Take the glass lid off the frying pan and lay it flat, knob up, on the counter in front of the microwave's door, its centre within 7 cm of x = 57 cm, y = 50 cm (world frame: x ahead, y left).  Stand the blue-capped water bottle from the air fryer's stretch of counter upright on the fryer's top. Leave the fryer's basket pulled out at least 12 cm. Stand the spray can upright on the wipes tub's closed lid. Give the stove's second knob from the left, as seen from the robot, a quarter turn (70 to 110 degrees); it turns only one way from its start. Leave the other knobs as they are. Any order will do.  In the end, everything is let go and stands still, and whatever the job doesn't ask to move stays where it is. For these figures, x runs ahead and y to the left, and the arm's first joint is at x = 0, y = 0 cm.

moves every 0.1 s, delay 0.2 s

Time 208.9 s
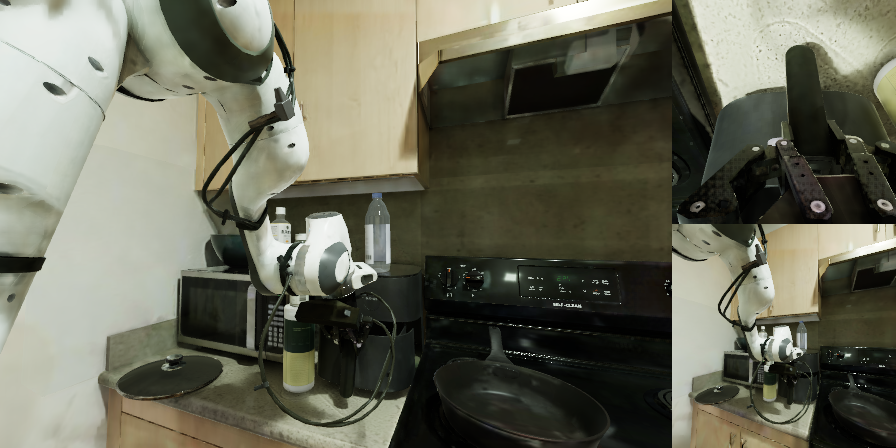C498 R508568436517591538408501540034e458449325

R504499501
R504499502
R504499502499500500522
R504499502499500500522
R505499502500500500522
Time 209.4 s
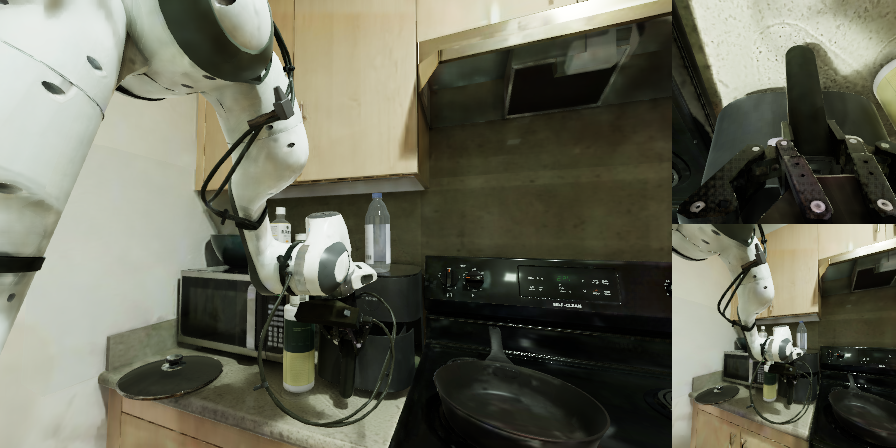C498 R508568436517591538408501540034e458449324

R504498505501500499515
R499498509501499499507
R497498510
R497498510
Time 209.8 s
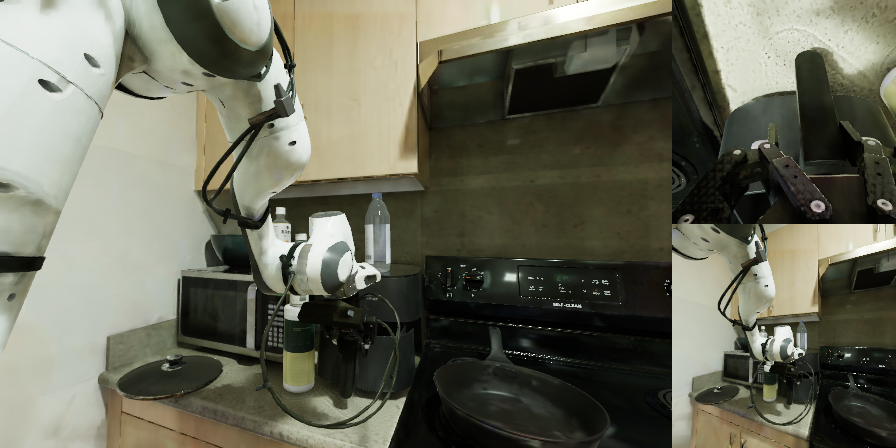C498 R510568434518591537409501540056e458448324

R498499509
R500500506
R502501504
R503502502
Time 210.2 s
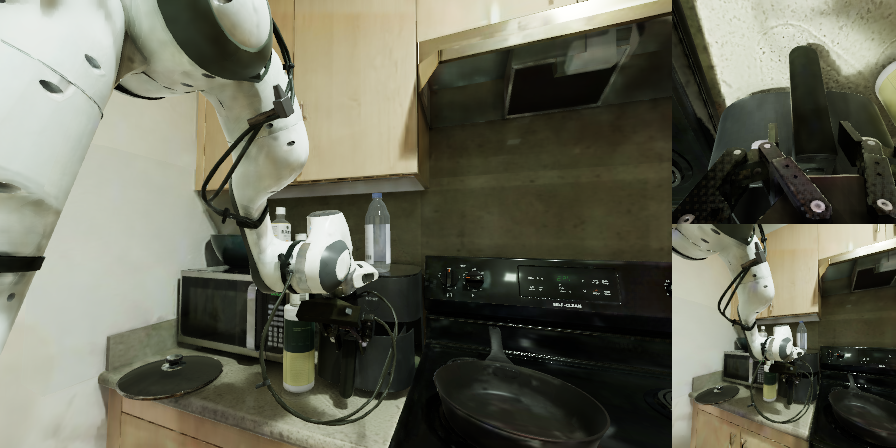C498 R509568436517591537408501539056e458448324

R503503501
R500494498
R497485495
R493471489
